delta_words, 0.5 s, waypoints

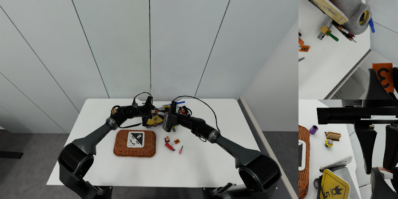R 50 642 425, -75 36 56, 19 -68 70, 19. L 22 657 449, 62 65 44, 21 -68 70, 24. Camera 955, -1 77 63, 100 2 0

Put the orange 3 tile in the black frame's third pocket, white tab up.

R right 0 tipaway 0 close 19 L right 0 close 24
